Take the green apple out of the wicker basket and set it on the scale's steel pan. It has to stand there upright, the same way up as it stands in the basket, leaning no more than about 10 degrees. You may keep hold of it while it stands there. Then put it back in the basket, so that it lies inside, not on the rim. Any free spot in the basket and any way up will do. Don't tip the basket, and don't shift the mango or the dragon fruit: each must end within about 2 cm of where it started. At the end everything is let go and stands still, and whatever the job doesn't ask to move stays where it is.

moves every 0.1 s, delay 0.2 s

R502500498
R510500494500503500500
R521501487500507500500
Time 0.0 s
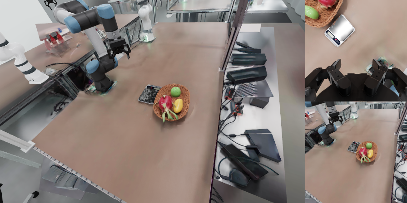C548 R434605446498600503409499459085

R535502479499512500500
R551506471499517500500
R566510465499522500500
R581517460499526500500
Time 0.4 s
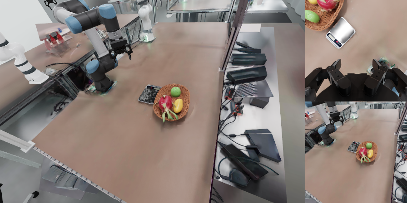C548 R438605444498600502407499464085

R594526459499529500500
R605537459499531500500
R614548463499533500500
R589541473499525500500
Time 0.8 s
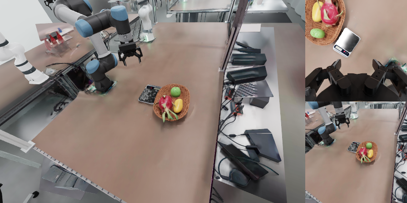C548 R454607436498600502402499480085

R592549478499526500500
R594557483499527500500
R601568487499529500500
R604578492499530500500
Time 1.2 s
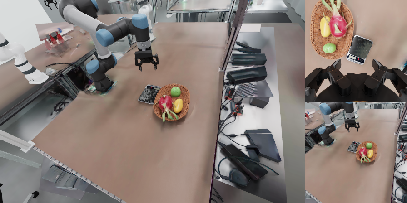C548 R481618428499600501400499507085

R580563497499523500500
R574565501499522500500
R567564505500520500500
R562563507500519500500
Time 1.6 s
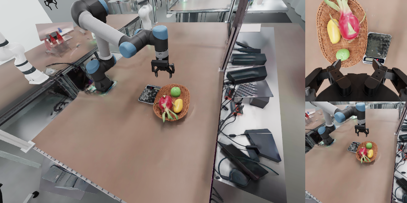C548 R504634425499600500405499530085

R554558507500517500500
R541546507500513500500
R526532506500508500500
R515520504500505500500
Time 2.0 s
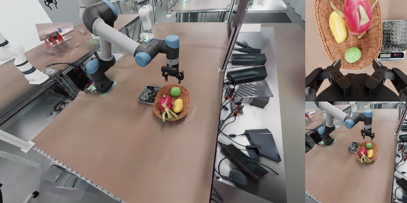C548 R519648427500600500411500545085

R508511503
R504507502
R502504502
R500503502
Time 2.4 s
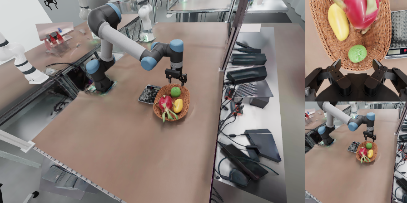C548 R524653428500600500413500550085

R500502501
hold
hold
hold
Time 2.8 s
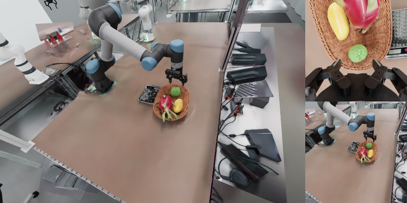C548 R524654428500600500413500550085

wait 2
R498506500
R497512500
R496513499
R496518499
R496520499
R497522498
R497520498
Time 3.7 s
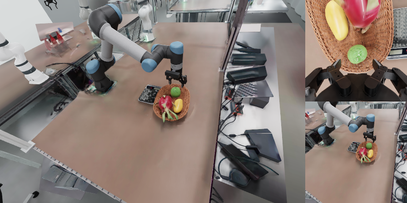C548 R524657428500600500413500550085

R498521498
R498522498
R498524499
R499525499
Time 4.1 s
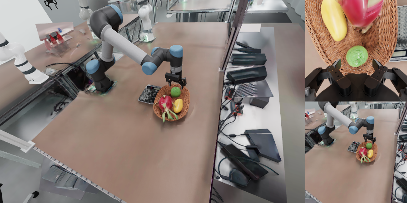C548 R523662428500600500413500550085

R499525499
R499524499
R499522499
R499520499
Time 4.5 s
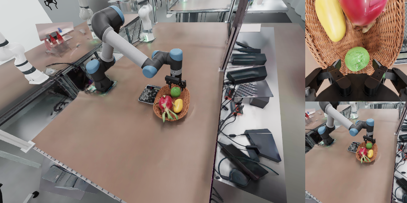C548 R523668428500600500413500550085

R499515499
R499510499
R499506499
R499503499
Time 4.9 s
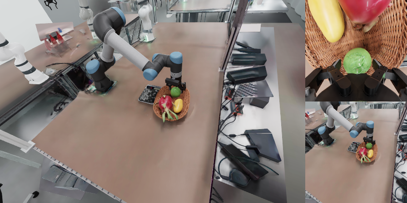C548 R523672428500600500413500550085

R499502499
hold
R499500499500500500460
R499499499500500500460
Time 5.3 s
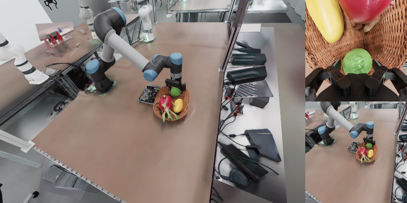C548 R523673428500600500413500550085

R500499500500500500460
hold
R500498500500500500460
R500499500500500500460
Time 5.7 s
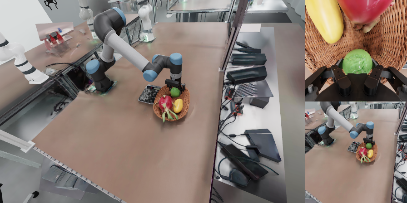C548 R523674428500600500413500550067

R500499500500500500460
R500499500500500500460
hold
hold
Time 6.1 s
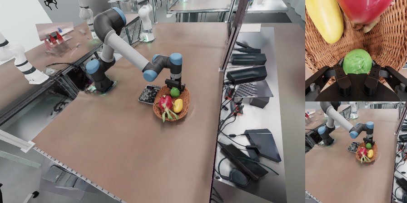C548 R523674428499600500413499550063

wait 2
R501493500
R501487500
R501481500
R501477500
R501475500
R501474500
R501473500
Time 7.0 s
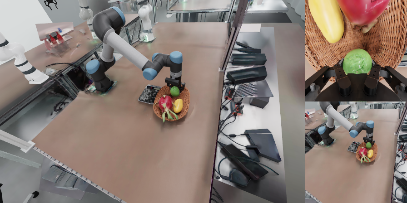C548 R523670428499600500413499550063

R501473500
R501477500
R501477500
R501477499
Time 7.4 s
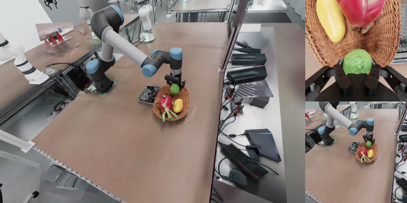C548 R522664428499600500413499550063

R502476499
R502475499
R502478499
R501484500
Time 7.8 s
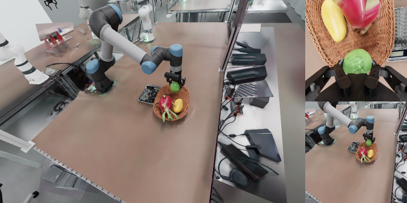C548 R522659428499600500413499550063

R501489500
R501494500
R501496500
R501497500
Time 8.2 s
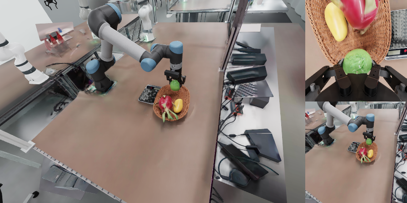C548 R523656428499600500413499550063

R501497500
R501498500
R501498500
hold
hold
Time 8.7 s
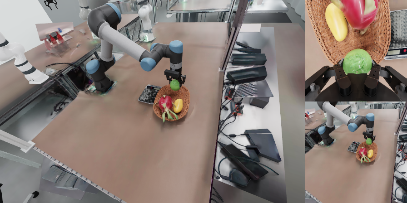C548 R523655428499600500413499550063

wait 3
R493499499
R474496497
R447492496
R416491497
R390491501
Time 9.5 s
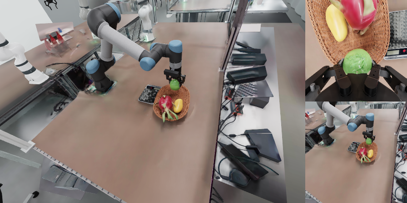C548 R522654428500600500413500550063

R374495508
R398498508
R400503514
R411507517
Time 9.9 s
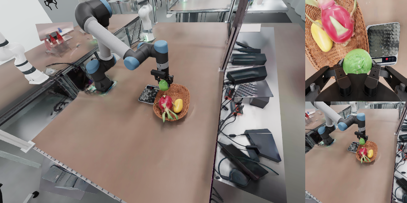C548 R498651427500600500413500550063

R426508516
R447507513
R467505509
R481504505
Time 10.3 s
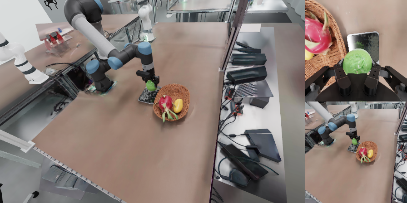C548 R477652430500600500413500550063

R490503502
R494502501
R496502500
R498502500
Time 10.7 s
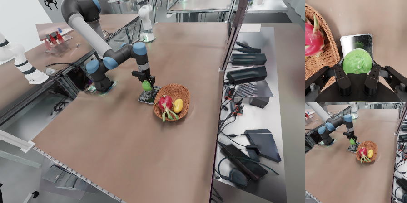C548 R471652431500600500413500550063

R499502500
hold
hold
hold
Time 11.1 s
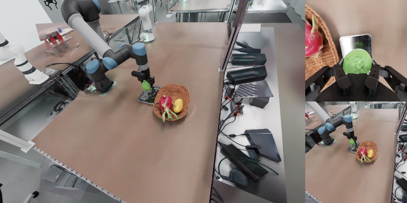C548 R470653431500600500413500550063

R500506500
R500512500
R500518500
R500521500
R500522500
R500522500
R500521500
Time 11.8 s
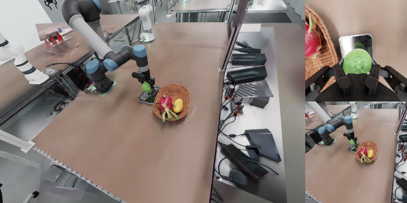C548 R470656431500600500413500550063

R500519500
R500517500
R500516500
R500514500
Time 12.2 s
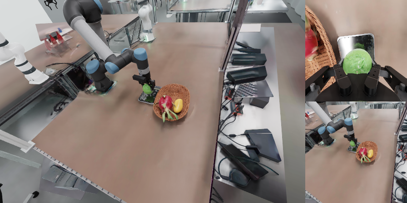C548 R470660431500600500413500550063

R499512500
R499511501
R499510501
R500509501
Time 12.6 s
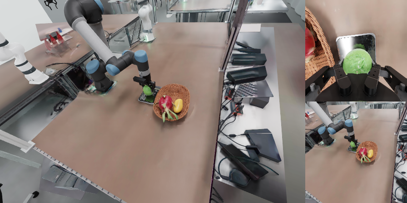C548 R470664431500600500413500550063

R500509500
R500508500
R500508500
R500507500
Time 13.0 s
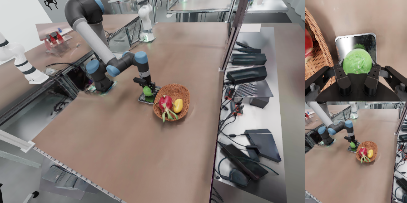C548 R470666431500600500413500550063

R500506500
R500506500
R500506501
R499506501
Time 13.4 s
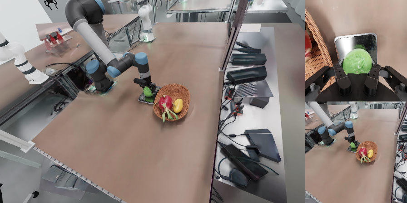C548 R470667431500600500413500550063

R499505501
R500505501
R500505500
R500505500
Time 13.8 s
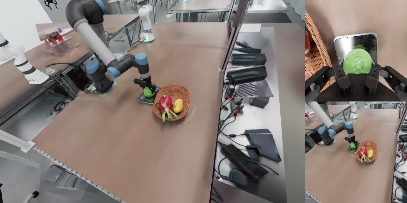C548 R470669431500600500413500550063

R500505500
R500505500
R500505501
R500504501
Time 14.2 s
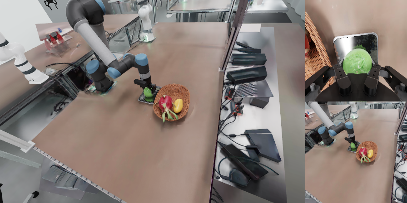C548 R470669431500600500413500550063

R500503501
R499503501
R499503501
R499502501
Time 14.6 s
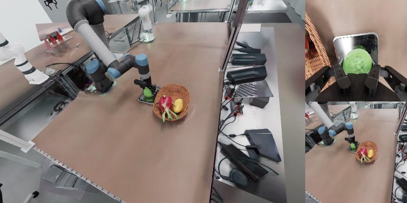C548 R470670431500600500413500550063

R500502501
R500502501
R499502501
R499502501
R499502501
R499502501
R499502501
R499502501
R499502501
R499502501
R499502501
R499502501
R499502501
R499496501
R499490501
R499485501
R500480500
R500476500
R501474499
R501473499
